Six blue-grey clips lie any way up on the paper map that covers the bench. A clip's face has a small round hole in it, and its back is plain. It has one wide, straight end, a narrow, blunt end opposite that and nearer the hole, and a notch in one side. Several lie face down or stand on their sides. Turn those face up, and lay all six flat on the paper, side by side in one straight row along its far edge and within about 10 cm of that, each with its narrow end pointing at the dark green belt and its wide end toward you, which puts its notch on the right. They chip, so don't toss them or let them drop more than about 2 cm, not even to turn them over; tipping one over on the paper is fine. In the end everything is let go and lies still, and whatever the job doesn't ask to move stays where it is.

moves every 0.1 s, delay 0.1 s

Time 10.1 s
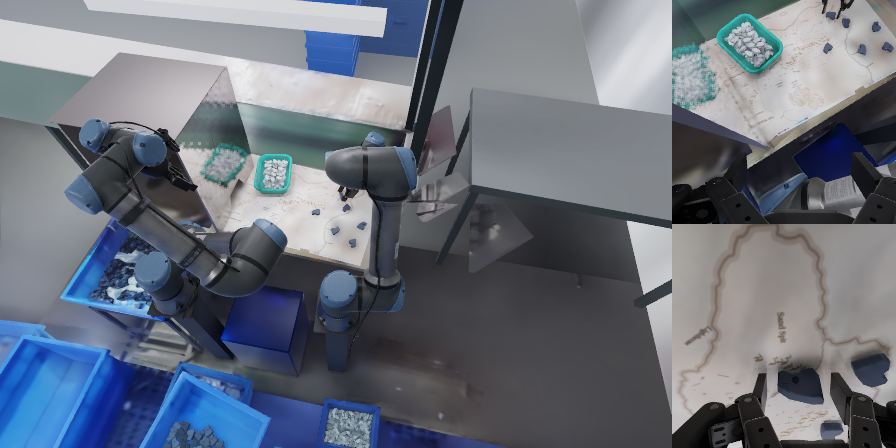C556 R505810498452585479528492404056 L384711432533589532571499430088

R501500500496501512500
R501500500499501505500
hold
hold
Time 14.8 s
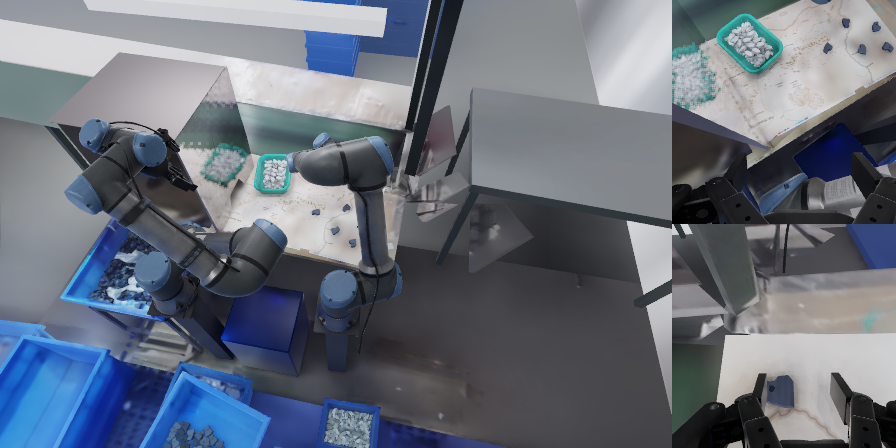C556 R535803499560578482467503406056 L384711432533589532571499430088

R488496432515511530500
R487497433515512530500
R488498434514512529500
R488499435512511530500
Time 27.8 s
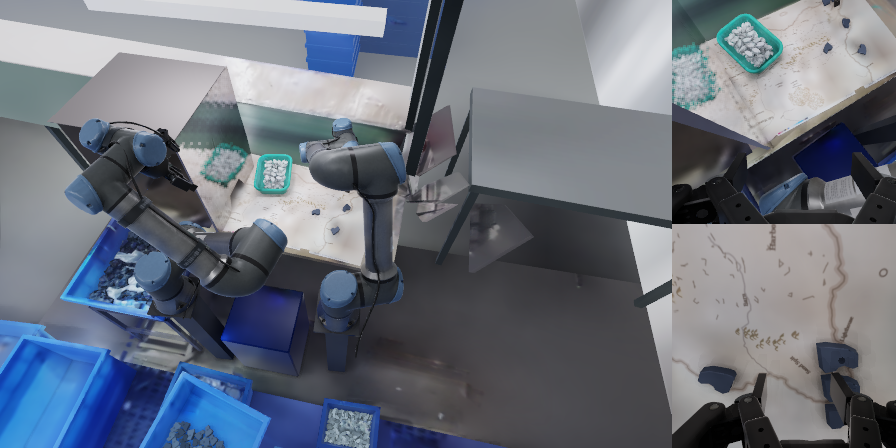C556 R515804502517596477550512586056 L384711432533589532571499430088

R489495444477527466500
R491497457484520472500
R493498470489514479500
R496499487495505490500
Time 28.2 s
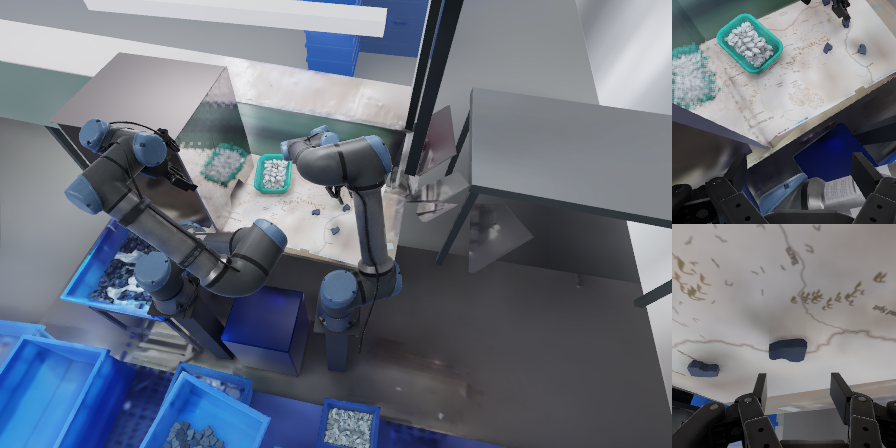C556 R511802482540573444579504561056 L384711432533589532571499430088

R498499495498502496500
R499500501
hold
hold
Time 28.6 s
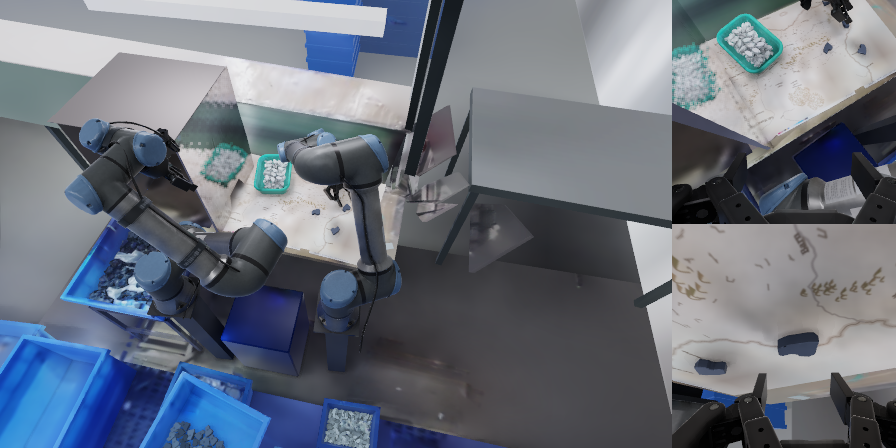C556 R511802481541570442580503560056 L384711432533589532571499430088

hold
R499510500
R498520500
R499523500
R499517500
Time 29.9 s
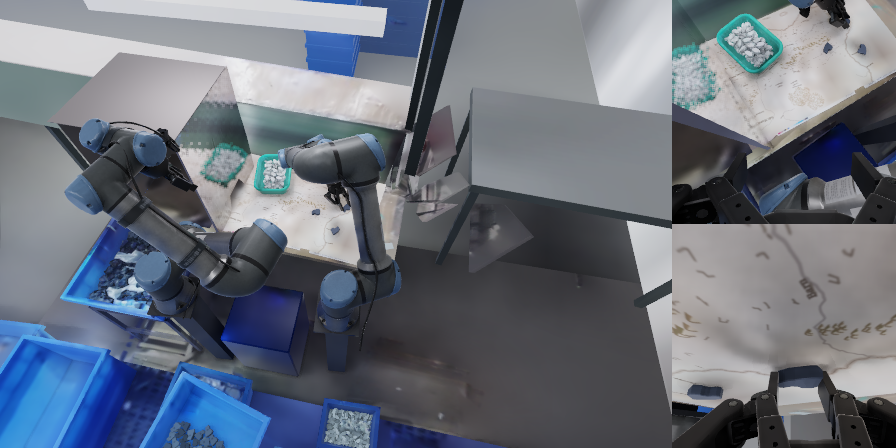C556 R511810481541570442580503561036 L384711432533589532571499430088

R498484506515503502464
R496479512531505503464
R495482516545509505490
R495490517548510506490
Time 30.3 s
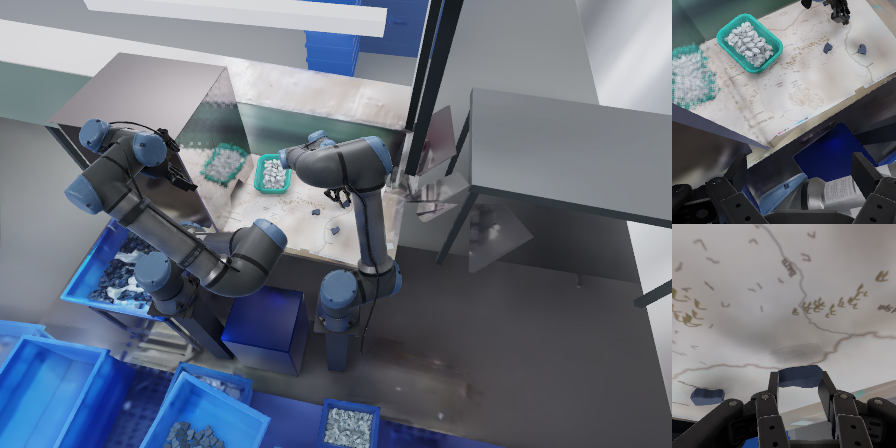C556 R509804484536586465583488555036 L384711432533589532571499430088

R495496517548512509490
R494497517546511511490
R494498516543511513490
R495499515541510513490
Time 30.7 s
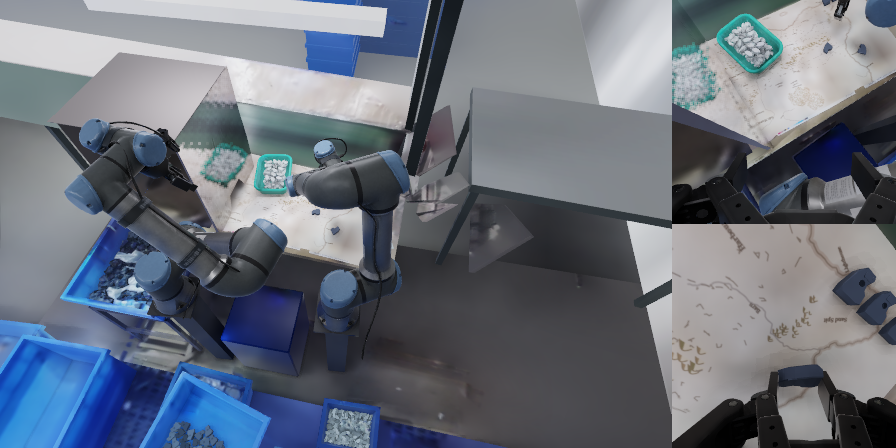C556 R507803490522596516592474529036 L384711432533589532571499430088

R495499513537510514490
R496500513535509514490
R496503511531507514490
R497505510529506514490
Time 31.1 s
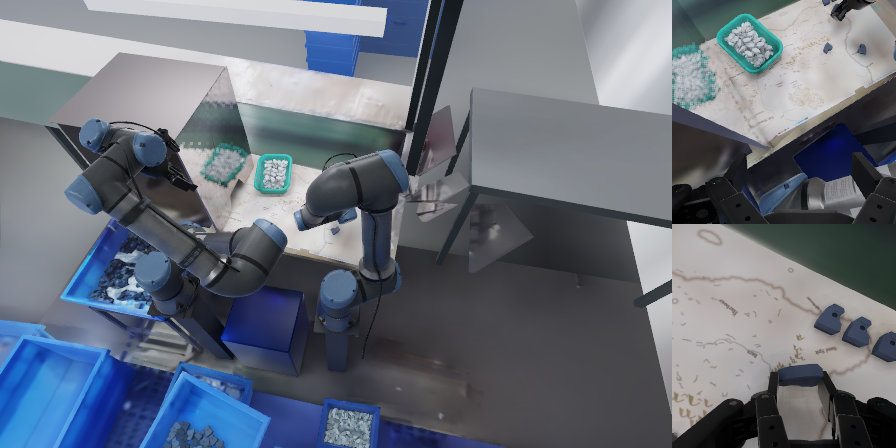C556 R506803495511585552598482510036 L384711432533589532571499430088

R498510506519503510490
R499513504511502506490
R499510501503501502490
R500504500
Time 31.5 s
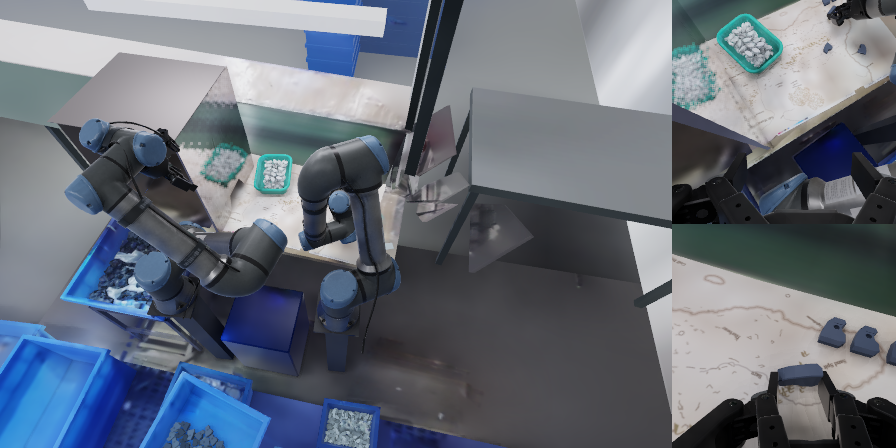C556 R505806497504571570600492502036 L384711432533589532571499430088

hold
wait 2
R500503500
R500507500
R500508499
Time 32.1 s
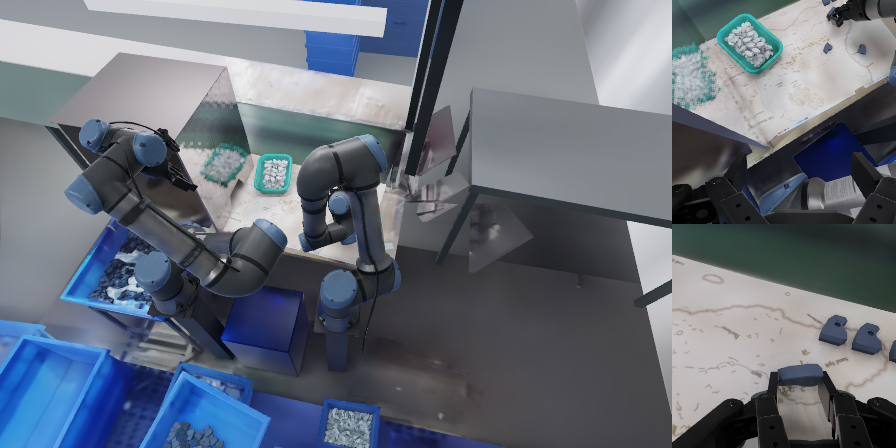C556 R505807497504571570600492502036 L384711432533589532571499430088

R500506499
R500503500
hold
R500500500501500499520
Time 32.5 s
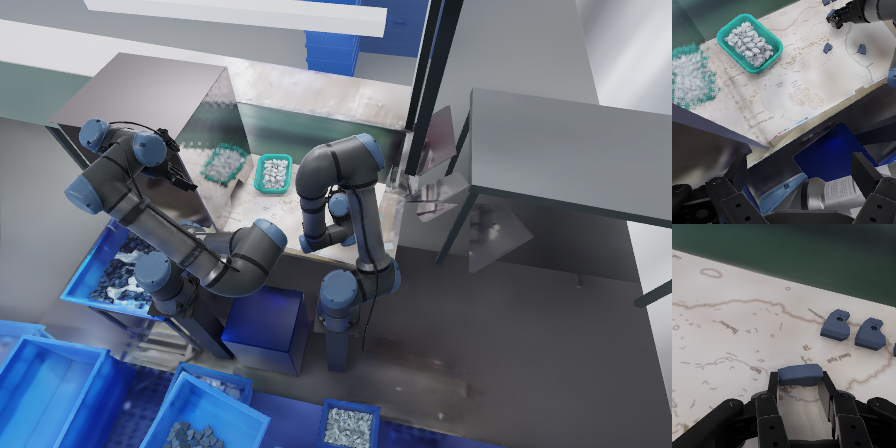C556 R505809497504571570600492502036 L384711432533589532571499430088

R500500500501500499520
R500501500496500499520
R500501500491500500513
R500499501482501500500
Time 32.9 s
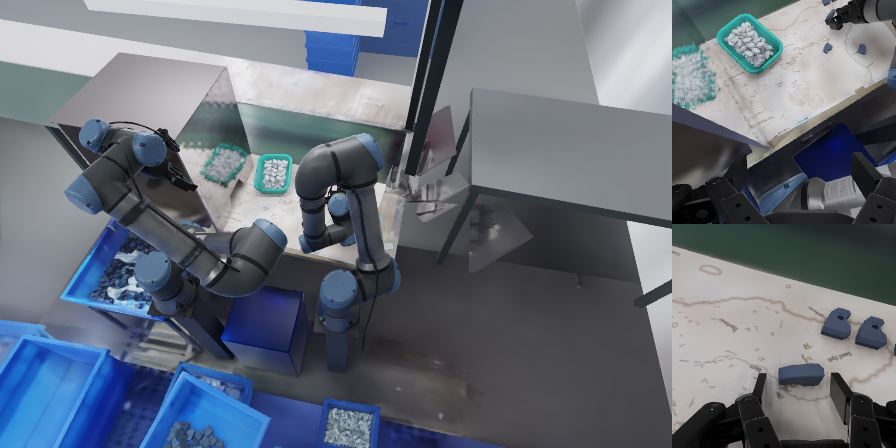C556 R505810497505573568600491502056 L384711432533589532571499430088

R501500502475502500500
R501498503467503499500
R501499502464504499500
R500498501461504499500
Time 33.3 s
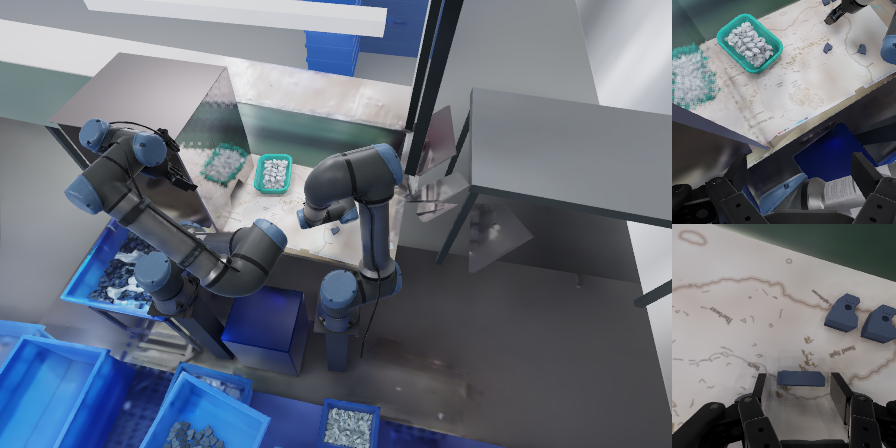C556 R505810497508594534600491502056 L384711432533589532571499430088

R500499501459504500500
R500499502456503500500
R500500502454503500500
R500500502454504500500
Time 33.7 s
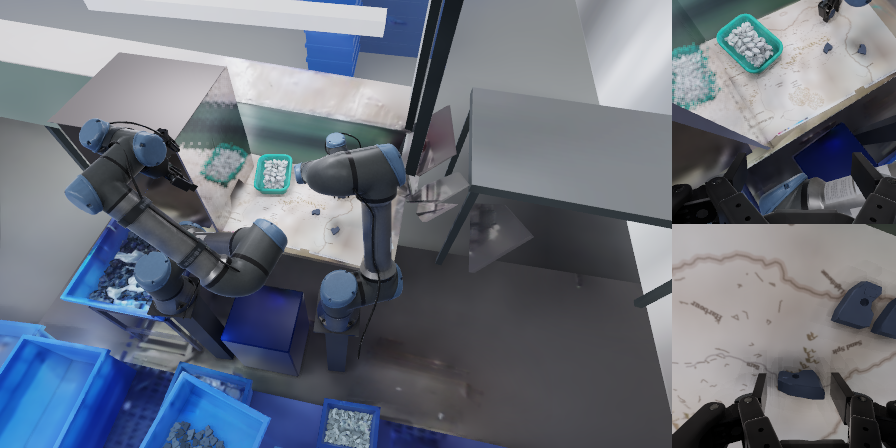C556 R505810498508597479600492503056 L384711432533589532571499430088

R500500502454504500500
R500500502464503500500
R500500502474501500500
R500501500489501500500
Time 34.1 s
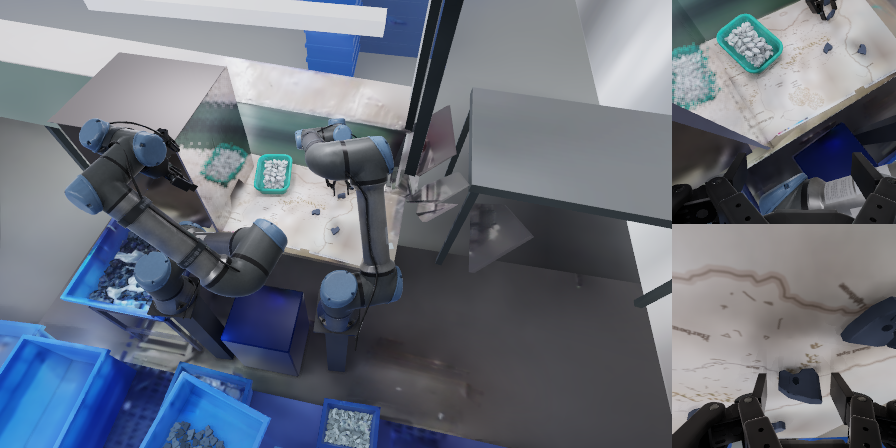C556 R505809498507578438600493502056 L384711432533589532571499430088

R500502501496500500500
R501502500
hold
hold
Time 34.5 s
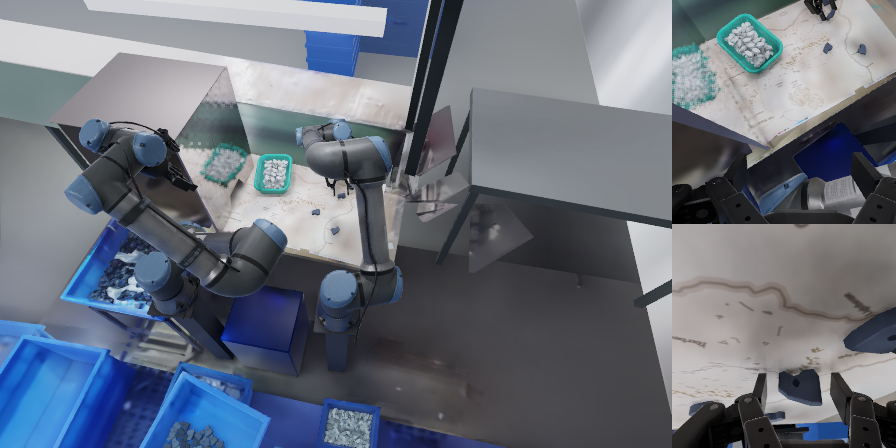C556 R505810498507574433600493502056 L384711432533589532571499430088

hold
R500500501500501499488
R500500500500502499488
R500500500500502500460
R501501500500501500460
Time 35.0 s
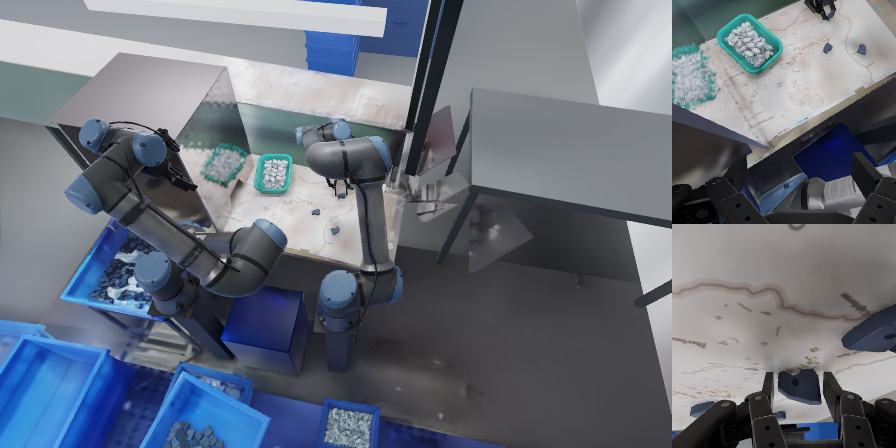C556 R505810498506574433600492501042 L384711432533589532571499430088

R501496500500500500460
R500491500500500499464
R500484506505510484464
R501480512511519470464
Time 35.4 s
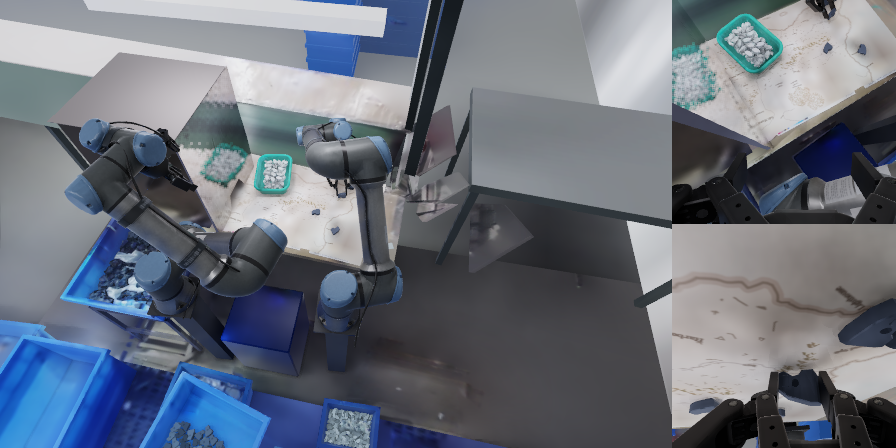C556 R505808498507574433600490500036 L384711432533589532571499430088

R501485516518527458490
R501491516520529457490
R501497517524531456490
R502497518526531458490
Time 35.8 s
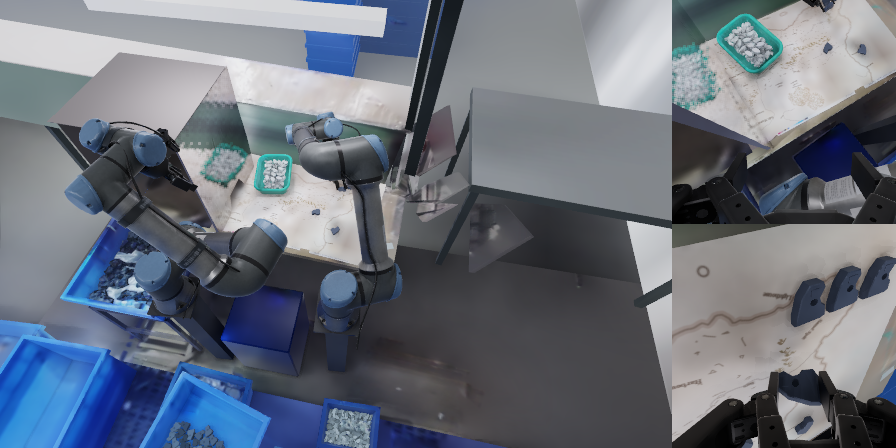C556 R506803504526579445578449463036 L384711432533589532571499430088

R502499517529531460490
R501499517531531462490
R501500516534530464490
R501500517535529465490
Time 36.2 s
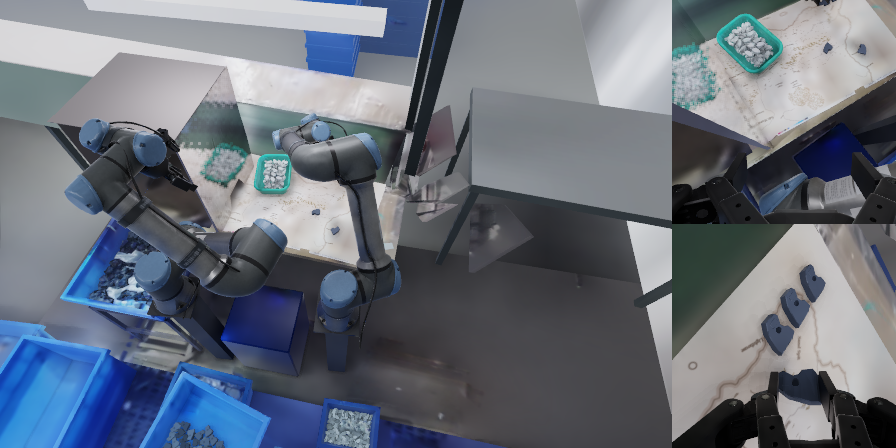C556 R507803510548578460525444421036 L384711432533589532571499430088

R502502517537528468490
R501505517538527469490
R501513511529519479490
R500517507519512486490
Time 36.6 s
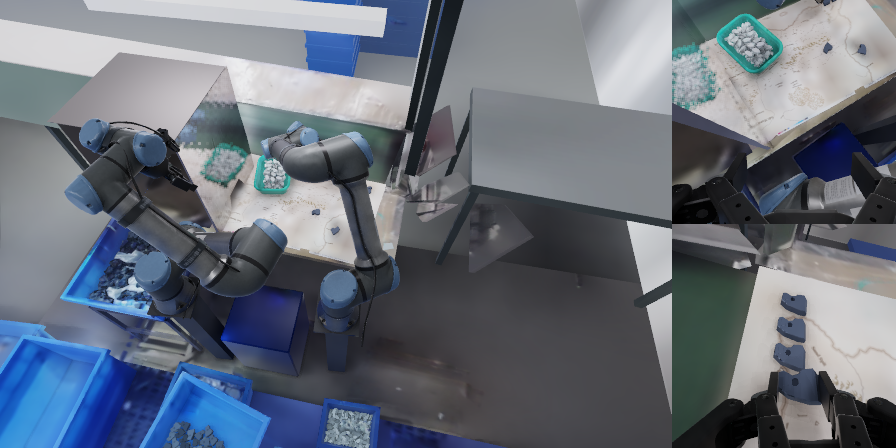C556 R508803516567570475479486403036 L384711432533589532571499430088

R500514501507504495490
R499507500503502498490
R500502499
hold
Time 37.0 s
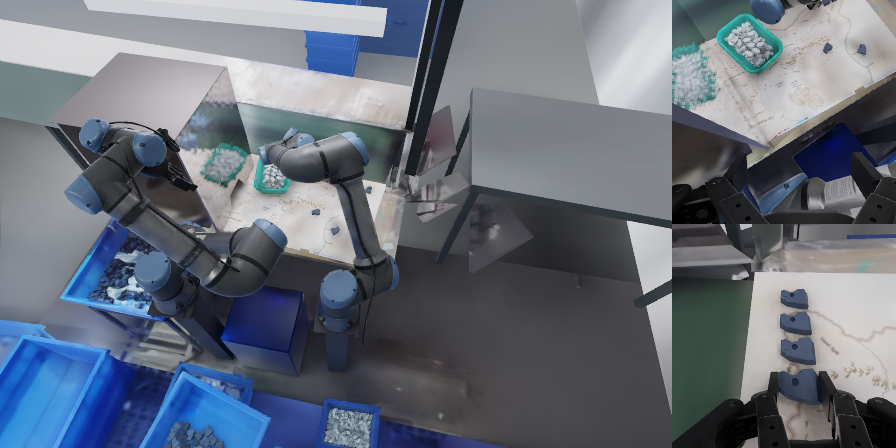C556 R507807518571567479472500404036 L384711432533589532571499430088

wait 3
R500504499
R500508500
R500508500
R500507500
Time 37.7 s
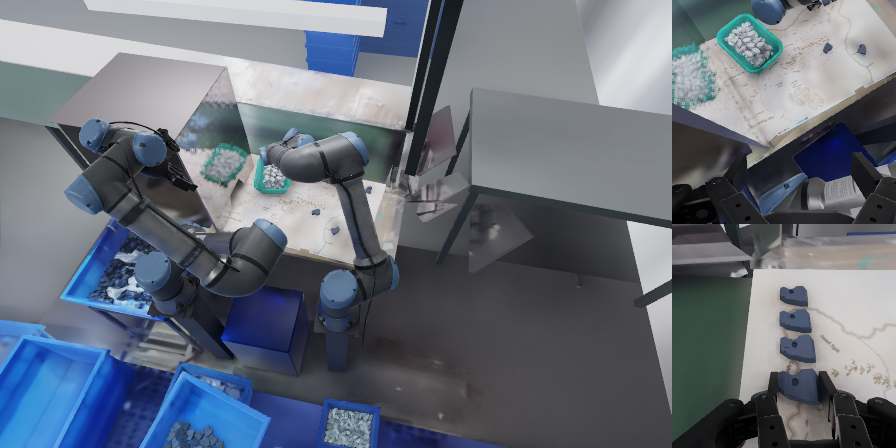C556 R508808517571567479471500404036 L384711432533589532571499430088

R500504499
R500503499
R500498499499500500520
R500492499500500500520
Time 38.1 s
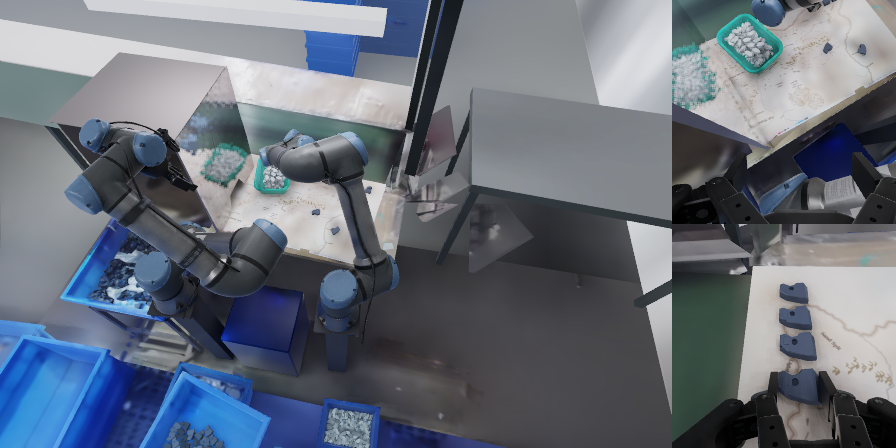C556 R508809517571567478471500404036 L384711432533589532571499430088

R497485480511503508520
R494479461522507516513
R490484440531512525500
R489490436532515528500
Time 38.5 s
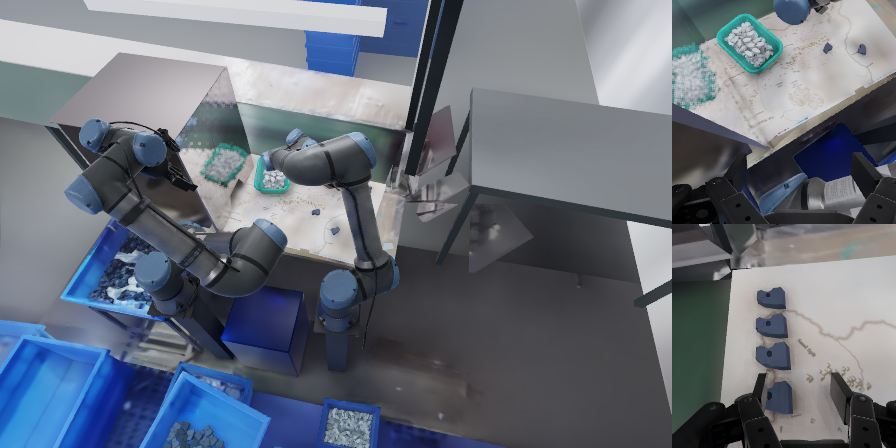C556 R507805508560579487465511407056 L384711432533589532571499430088

R489497432532517531500
R488497433530517532500
R488499432528518534500
R489498432526519536500
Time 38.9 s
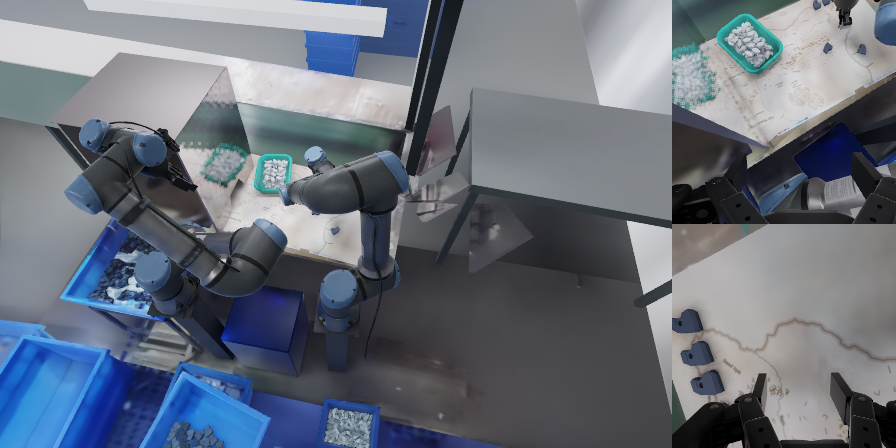C556 R502803480520596517435526428056 L384711432533589532571499430088

R490498434523518537500
R490498436521517537500
R492499452514512528500
R495499467509508519500
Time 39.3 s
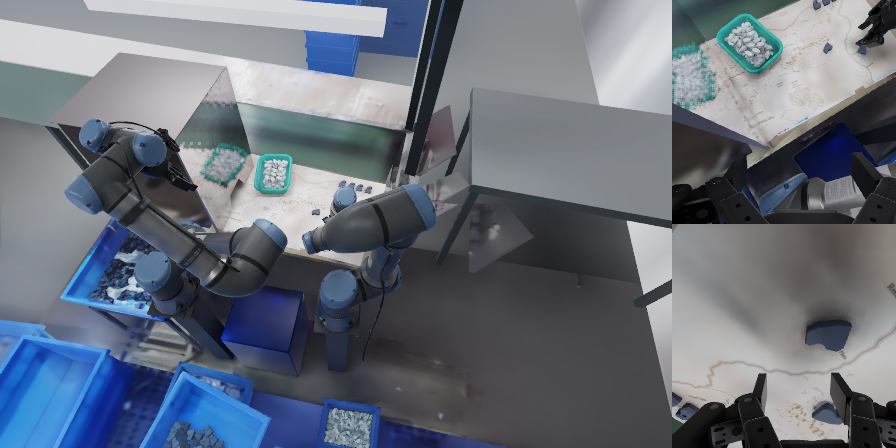C556 R499802460487591539415510448056 L384711432533589532571499430088

R498499487503503508500
R499501494501502503500
hold
hold
